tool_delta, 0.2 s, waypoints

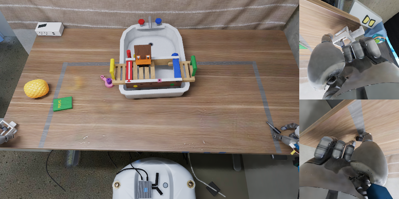R 559 832 259, -20 92 33, -86 -1 -51, 36, tips -51 -139 234, -48 -185 235, -20 -142 134, 1 -143 131, 21 -149 123. L -620 806 254, 14 97 22, -85 0 53, 31, tips -66 146 219, -66 187 220, -32 149 122, -11 150 120, 9 156 112. Camera 845, -1 89 46, 100 1 0

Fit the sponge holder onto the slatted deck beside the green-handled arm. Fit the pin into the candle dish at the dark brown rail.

R500500501500500501492t501498499i501503499m500500500 L500500500500500500469t507512496i506483495r500500500
